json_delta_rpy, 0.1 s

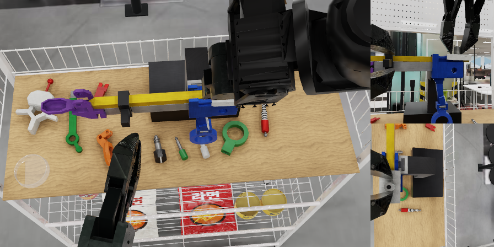R 541 -50 240, 36 -1 -93, -1 -100 1, 21. L 482 94 204, 96 -26 4, 4 -2 -100, 24. Camera 239 38 774, 43 -3 -90, -8 -100 0

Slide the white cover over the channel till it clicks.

{"right": {"position": {"x": 0.0, "y": 2.0, "z": -0.2}, "grip": 0.22}, "left": {"grip": 0.27}}
